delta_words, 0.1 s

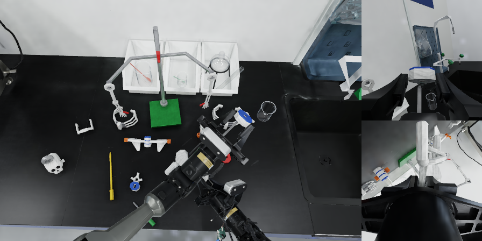R 66 729 184, -56 23 80, -71 -63 -32, 8. L 154 542 286, 71 -21 67, 70 21 -68, 43. Camera 839, 0 88 47, 100 0 0

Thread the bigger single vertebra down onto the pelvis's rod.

R right 0 tipaway 0 close 8 L left 2 up 1 away 1 tipaway 0 close 43
